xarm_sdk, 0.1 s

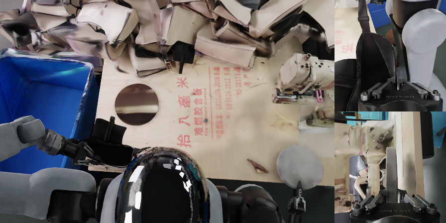R 116 -550 52, 98 -21 -7, -7 2 -100, 23. L 135 236 150, -20 -74 -64, -97 26 0, 8. Camera -2 1 1238, 32 0 -95, 6 -100 2
right.set_servo_cartesian([116.3, -550.0, 51.8, -94.0, 0.1, -102.0])
right.set_gripper_position(192)
left.set_servo_cartesian([134.8, 236.5, 149.7, -179.8, -50.0, -105.3])
left.set_gripper_position(67)

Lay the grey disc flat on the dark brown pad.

right.set_servo_cartesian([118.6, -550.9, 57.7, -93.2, 0.1, -102.1])
right.set_gripper_position(0)
left.set_gripper_position(0)
